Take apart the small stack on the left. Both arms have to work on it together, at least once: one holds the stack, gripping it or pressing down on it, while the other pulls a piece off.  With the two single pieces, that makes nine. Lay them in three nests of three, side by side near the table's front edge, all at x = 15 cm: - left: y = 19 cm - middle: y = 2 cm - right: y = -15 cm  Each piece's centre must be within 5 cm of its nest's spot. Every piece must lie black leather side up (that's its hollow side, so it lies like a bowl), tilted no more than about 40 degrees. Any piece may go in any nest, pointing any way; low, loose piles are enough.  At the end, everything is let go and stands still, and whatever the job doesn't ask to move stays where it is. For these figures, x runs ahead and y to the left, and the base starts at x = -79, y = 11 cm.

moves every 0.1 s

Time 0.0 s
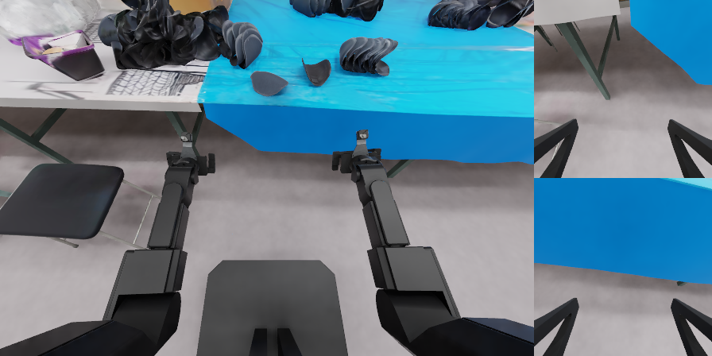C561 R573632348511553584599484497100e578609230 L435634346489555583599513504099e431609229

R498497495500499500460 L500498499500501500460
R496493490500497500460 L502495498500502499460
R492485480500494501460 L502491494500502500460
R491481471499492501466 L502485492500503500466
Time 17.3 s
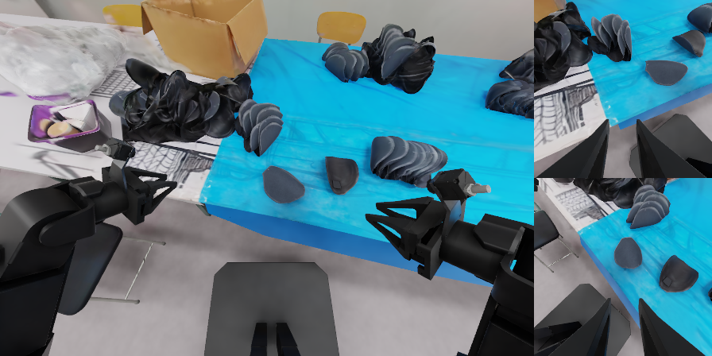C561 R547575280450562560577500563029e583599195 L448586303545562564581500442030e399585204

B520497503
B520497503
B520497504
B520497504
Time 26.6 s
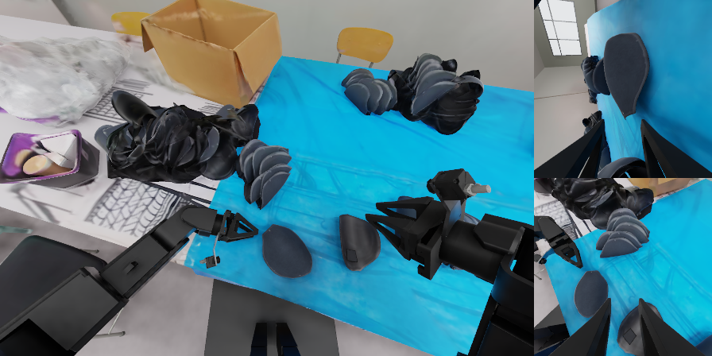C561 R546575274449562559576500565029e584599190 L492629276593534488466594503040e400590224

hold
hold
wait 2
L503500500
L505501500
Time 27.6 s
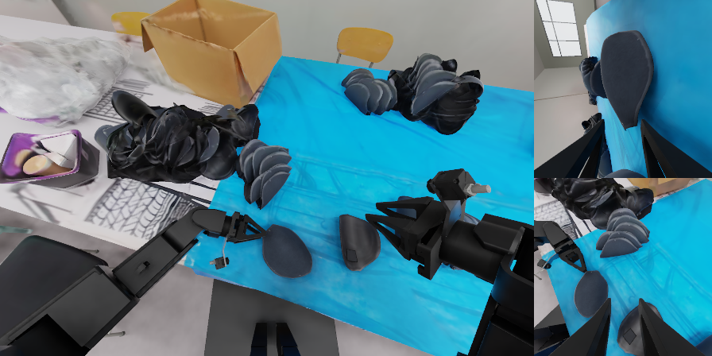C561 R546575274449562559576500565029e584599190 L498632276593534487466594504040e404593225

L515505498
L513504499
L508502500
L505501500
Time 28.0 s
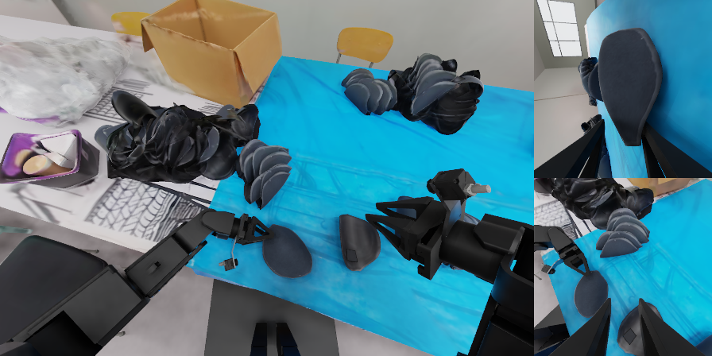C561 R546575274449562559576500565029e584599190 L503633275593534487466594504040e407595226

L504494497500499497489
L506486494499499493489
L507479490498499490483
L508477487498499488489
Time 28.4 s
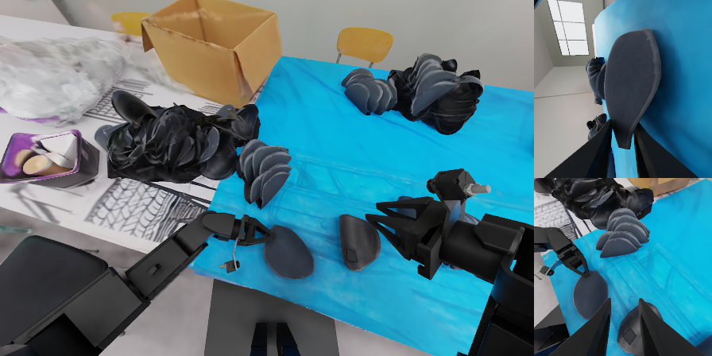C561 R546575274449562559576500565029e584599190 L505630273596526487474597502020e408595225

L509475487499500488487
L507477490498500489492
L504484495499499494486
L500493497500499498489
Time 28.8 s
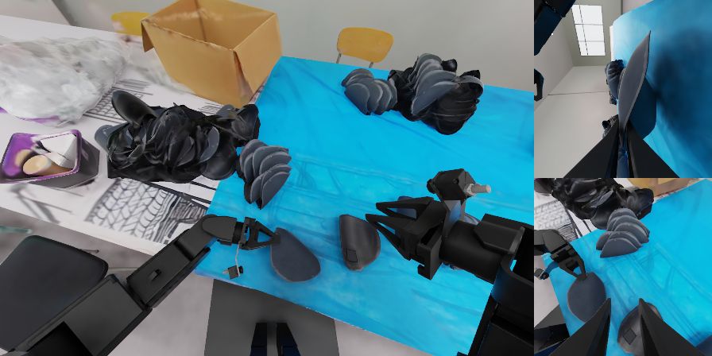C561 R546575274449562559576500565029e584599190 L509622271598514487487599503007e409596222

L497498497499499499493
L496502497
L495503497
L495503497
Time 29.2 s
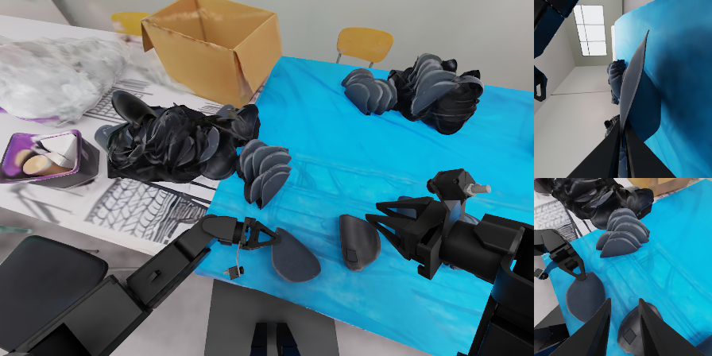C561 R546575274449562559576500565029e584599190 L509621270598513488488599503005e409596222

L497497498
L498491498
L498479498
L497469498
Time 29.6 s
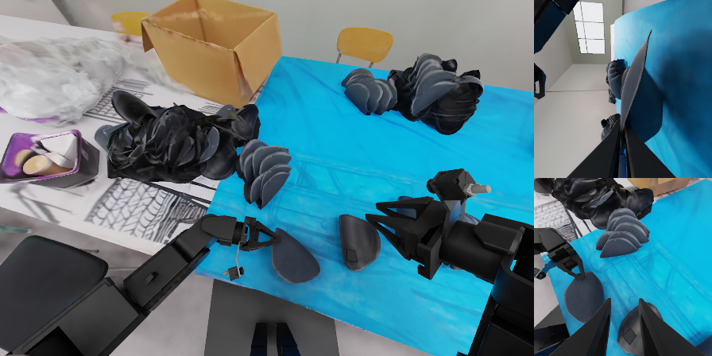C561 R546575274449562559576500565029e584599190 L509619270598514488485599499005e408596221

L498461499503501499496
L499457501504501498497
L500462502504501498497
L499470503504501498497
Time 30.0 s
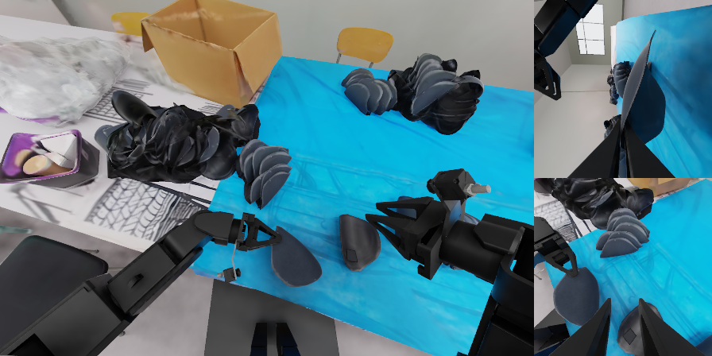C561 R546575274449562559576500565029e584599190 L509609269598515487485599498004e405593222

L499479504504500498497
L499486504504500498497
L498490504503500499497
L498491504
L498491504
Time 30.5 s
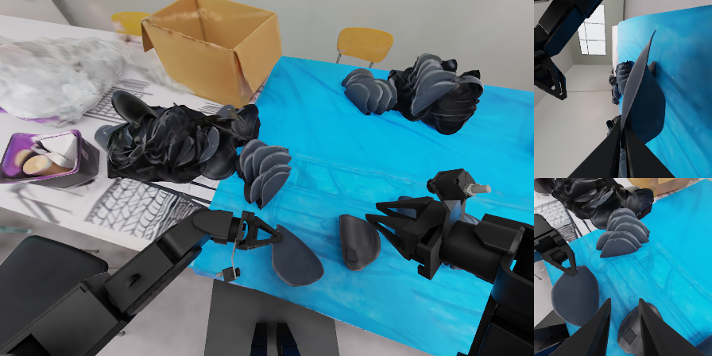C561 R546575274449562559576500565029e584599190 L509607269598514487486599499004e404593222

L498490504
L499492503
L500494502
L500497500
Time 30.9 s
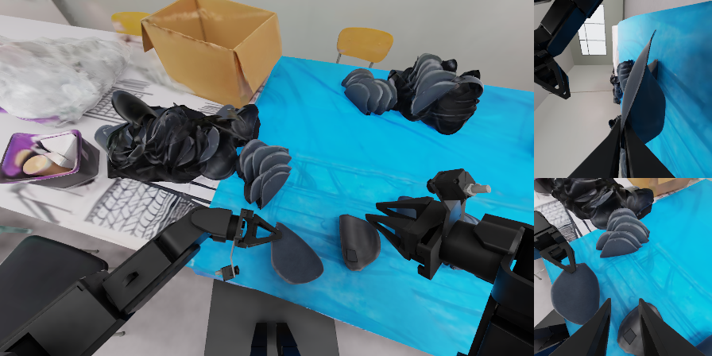C561 R546575274449562559576500565029e584599190 L508606270598514487486599501004e404593223

L500498500
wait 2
L500499500477497503497
L500499500455494506497
L500496501454494507497
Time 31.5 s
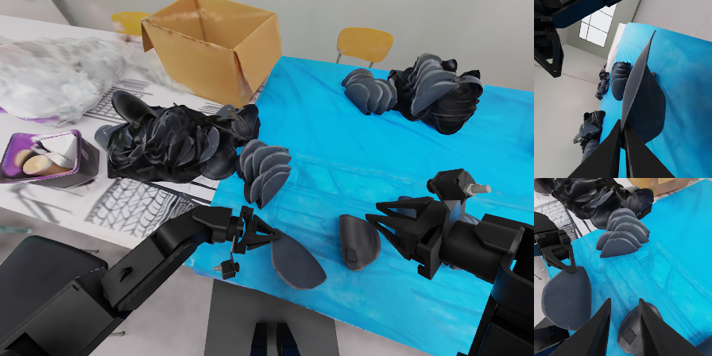C561 R546575274449562559576500565029e584599190 L507607269598514487481587455004e405593223

L501493502454493506497
L503494504453492506497
L506493505453492504497
L505497508452491505497
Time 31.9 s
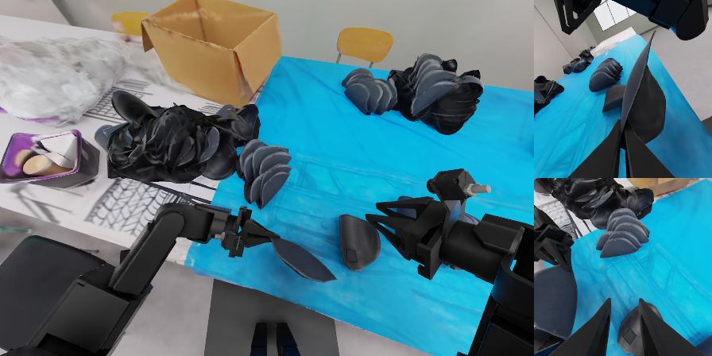C561 R546575274449562559576500565029e584599190 L507603268597517483479532408004e411597222

L503504510449489506497
L505507512446485504497
L493527491437497514497e425461532
L492532488440500517497e446467525
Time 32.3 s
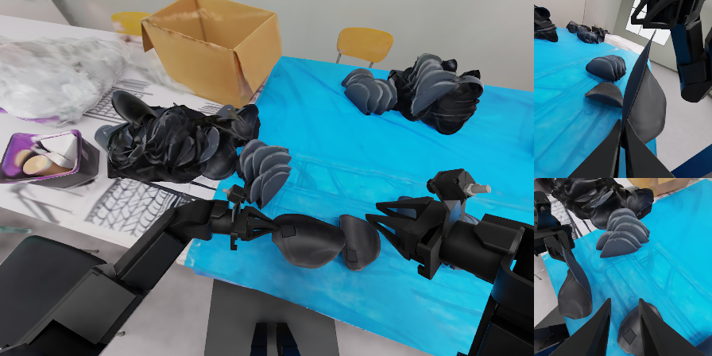C561 R546575274449562559576500565029e584599190 L507601273599510493497466406004e409596224

L501516487447499510497
L507504489450497507497
L504499490451496507497
L501498491452496506497
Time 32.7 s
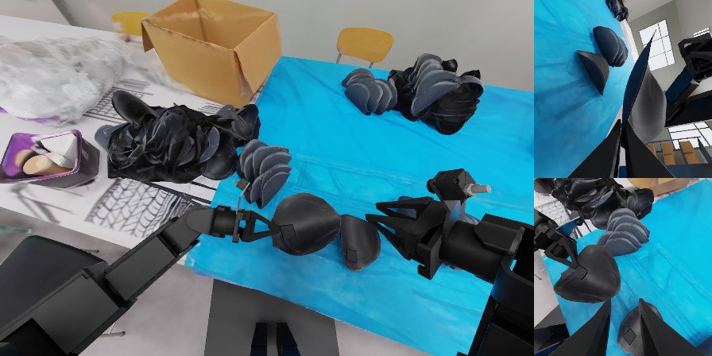C561 R546575274449562559576500565029e584599190 L507605273599514490511405471004e402591226

L503497491451495506497
L501499489473496504497
L498497490497497502497e498498485
L492505490499493505497
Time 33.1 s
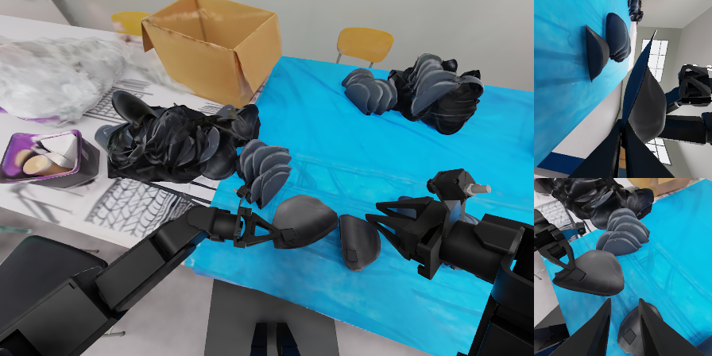C561 R546575274449562559576500565029e584599190 L507605270598516492516401505004e400590223

L489506491499489505497
L486510486499487507497
L485513486498485509497
L485513484498485508497
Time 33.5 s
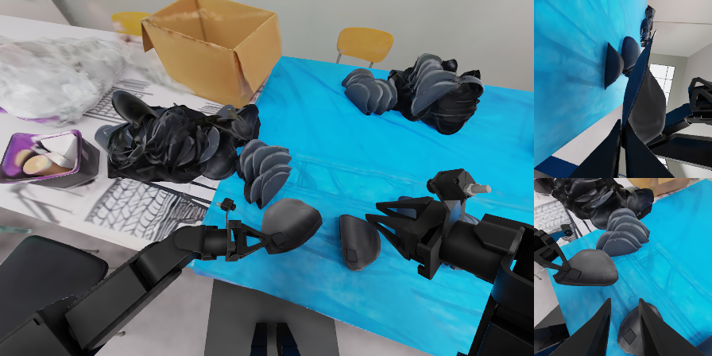C561 R546575274449562559576500565029e584599190 L502609268596525510524403510004e397587213

L485514485499484508497
L484516485498484508497
L485516484497485508497
L485516487498484509497
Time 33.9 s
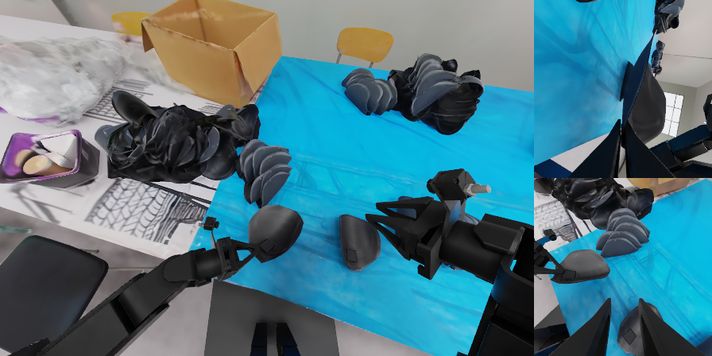C561 R546575274449562559576500565029e584599190 L494617264586538535533408520004e396582198

L487515487498484508497
L491516488498485507497
L493518490498485507497
L498519492498487504497e521503471
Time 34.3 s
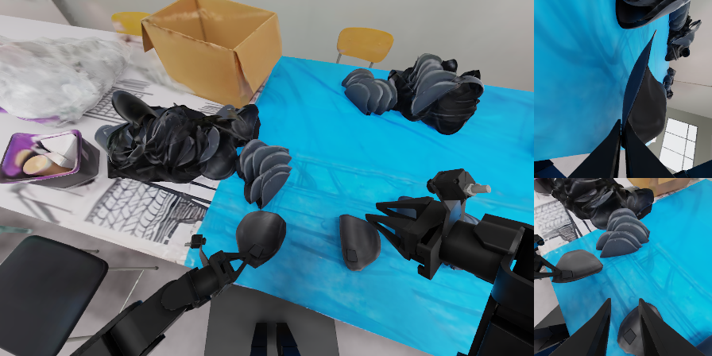C561 R546575274449562559576500565029e584599190 L489623261572548551539412528004e398580188

L499523492498490504497e521504476
L498527495498493503497
L499526495498497502497
L498521495497498502497
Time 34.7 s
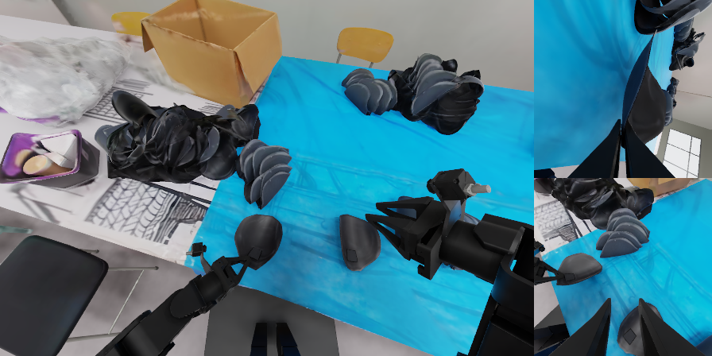C561 R546575274449562559576500565029e584599190 L488630260566550556539413531004e402582184

L501515496
L502508497499499500527
L502505496499499500527
L502504496499499500520
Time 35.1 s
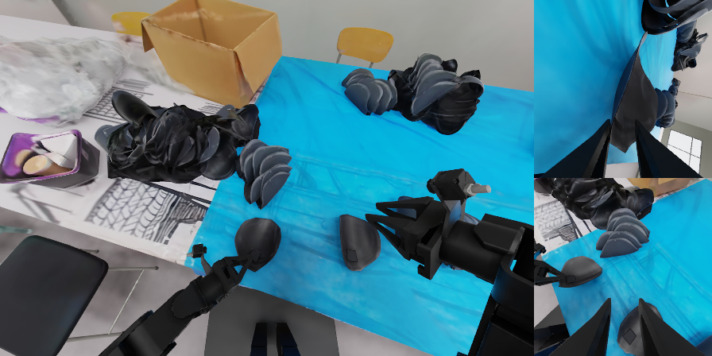C561 R546575274449562559576500565029e584599190 L488632260566550556539413532028e403582183

L501504496
L498504494
L495504491
L488502486
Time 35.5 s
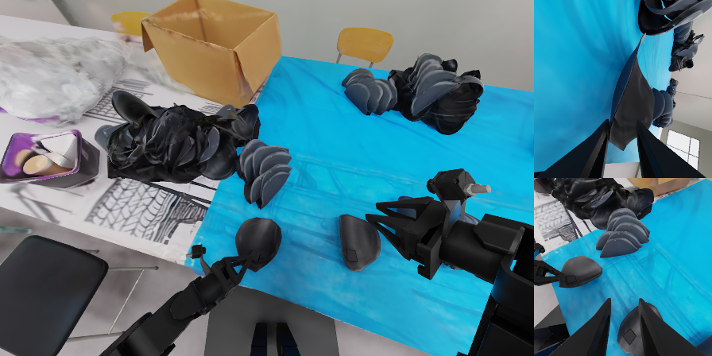C561 R546575274449562559576500565029e584599190 L487631259566549557538413531029e402580182

L484498482497500500500
L476488480497500498500
L473475482498500495500
L470465483498501492500
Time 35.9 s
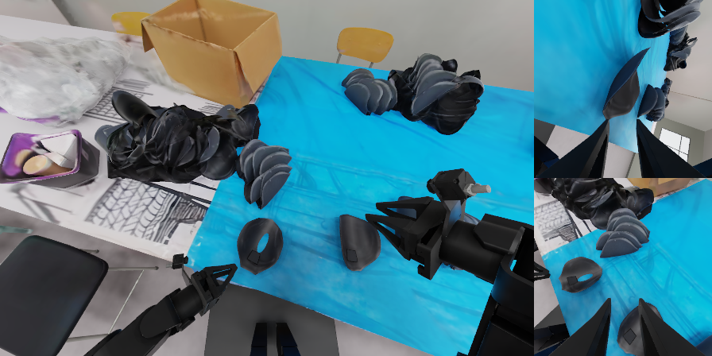C561 R546575274449562559576500565029e584599190 L478624253570545556531411534029e394569178

L468460485498501491500
L464458486498501492500e471444492
L463458485498501492500e473439495
L462463485498499491500
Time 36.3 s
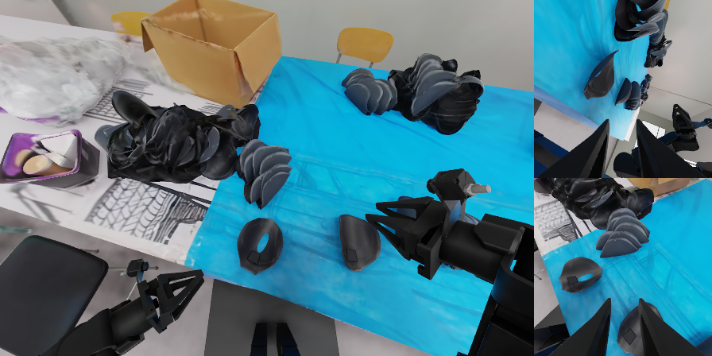C561 R546575274449562559576500565029e584599190 L464606249576534555515408535029e382548177

L462469484497501491500
L466481485496501492500
L470492486496501494500
L477503490496499497500
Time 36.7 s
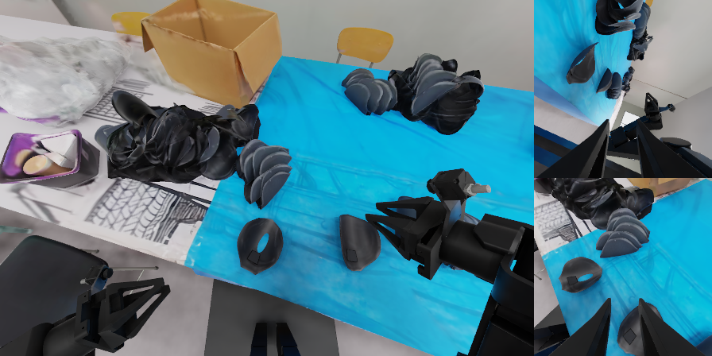C561 R546575274449562559576500565029e584599190 L454594245581522554501407536029e376532180

L484508491496500499500
L489507494
L493508495
L495506496
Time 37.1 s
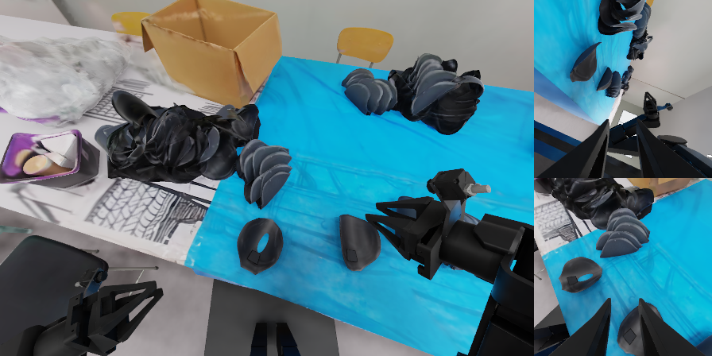C561 R546575274449562559576500565029e584599190 L451595244582521553499407537029e375530181

L496505496
L496505496
L496505496
L497504497
L498502499
